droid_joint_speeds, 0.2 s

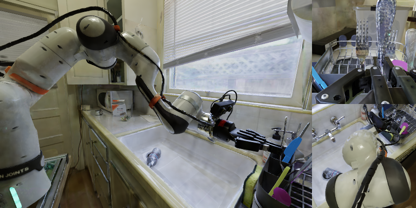R joints 8 42 -30 -98 -97 127 -37, 679 -399 381, 25 -97 -8, -97 -25 1, 10. Camera 240 -533 566, 44 88 -18, 90 -44 0

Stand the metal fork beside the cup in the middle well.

[-0.03, 0.01, 0.04, 0.02, 0.03, -0.01, -0.05, 1.00]
